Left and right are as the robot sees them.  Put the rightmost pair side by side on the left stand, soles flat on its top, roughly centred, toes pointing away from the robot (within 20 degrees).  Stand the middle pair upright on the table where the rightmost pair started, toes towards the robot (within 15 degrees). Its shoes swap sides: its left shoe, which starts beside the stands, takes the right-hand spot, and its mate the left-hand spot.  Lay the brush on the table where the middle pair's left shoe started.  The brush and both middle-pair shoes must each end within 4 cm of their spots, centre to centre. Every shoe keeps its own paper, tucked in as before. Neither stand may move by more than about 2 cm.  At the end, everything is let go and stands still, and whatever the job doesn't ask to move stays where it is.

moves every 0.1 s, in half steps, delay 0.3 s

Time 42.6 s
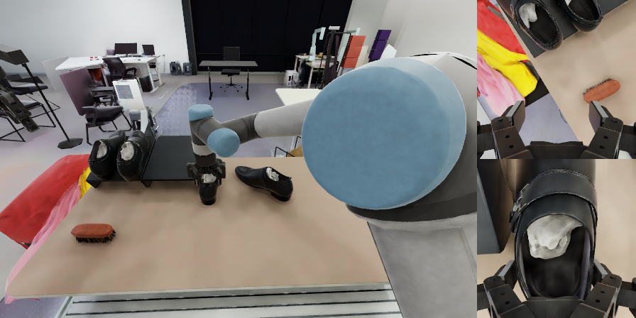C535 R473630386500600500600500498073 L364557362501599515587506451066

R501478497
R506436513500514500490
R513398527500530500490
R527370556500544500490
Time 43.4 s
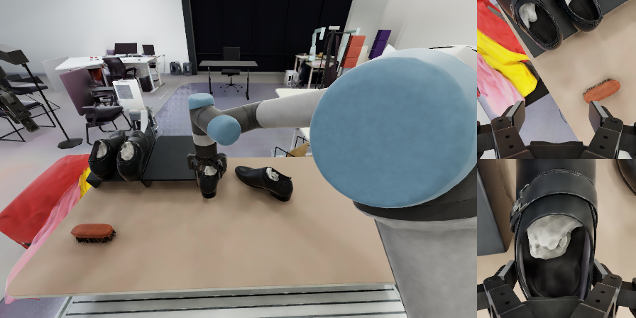C535 R475620388501600500599499488073 L364557362501599515587506451066

R538416573501536502490
R532434560500530500490
R520458541500520500490
R512478525500514500490
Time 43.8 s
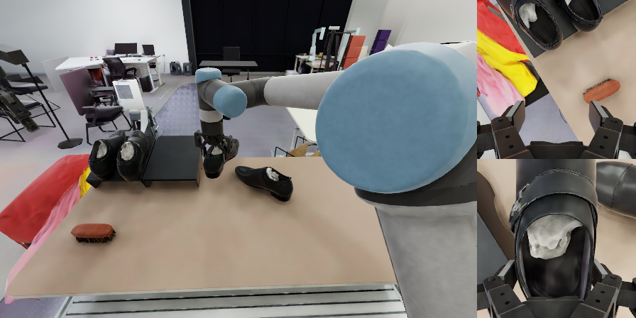C535 R480605399500600500594500467073 L364557362501599515587506451066

R505492515500508500490
R502500508
R500504504
R500506504
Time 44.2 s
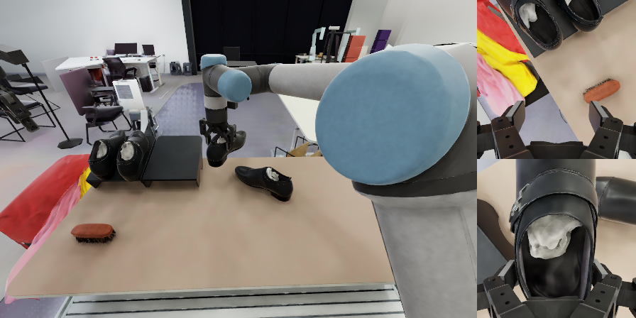C535 R483598404500600500591500458073 L364557362501599515587506451066

R501506502
R501504502
hold
hold
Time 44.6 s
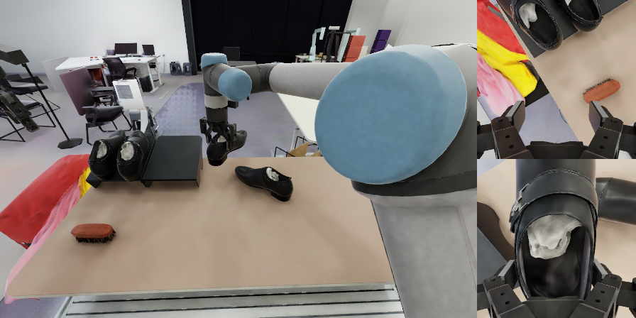C535 R483598405500600500590500456073 L364557362501599515587506451066

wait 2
R504500503
R516502510500508500490
R537506522500520500490
R565512537500534500490
R593518552500550500490
R623520564500564500490
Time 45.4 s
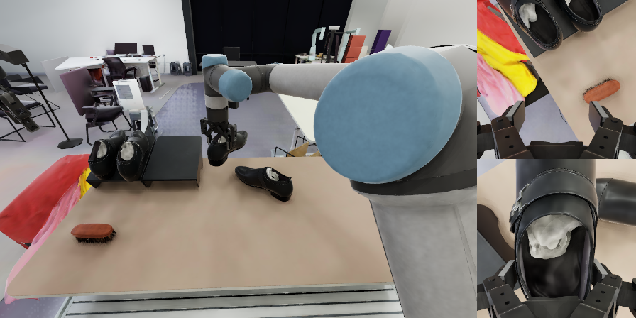C535 R484598406500600500590500455073 L364557362501599515587506451066

R650522573500578500490
R675526579500590500490
R700530580502600499490
R720532579502610499490
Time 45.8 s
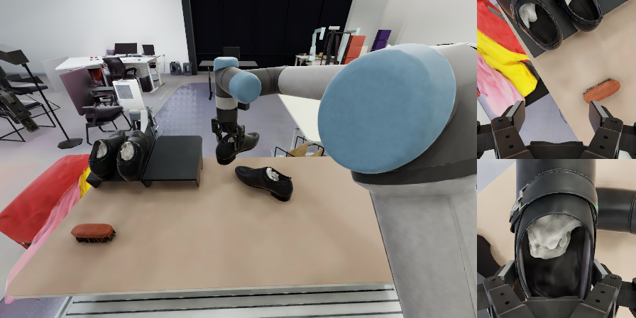C535 R494601412500600499580499440073 L364557362501599515587506451066

R739534574503618501490
R754536567503624501490
R698526545503596501490
R706528537503600501490
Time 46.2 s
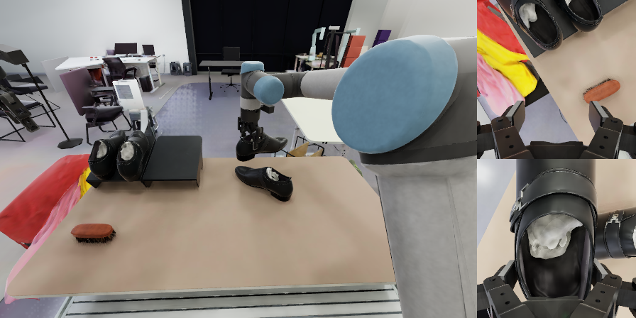C535 R517606421501600499550499413073 L364557362501599515587506451066

R714530526502604499490
R735534520500616500490
R754536508500626500490
R698526503500598500490
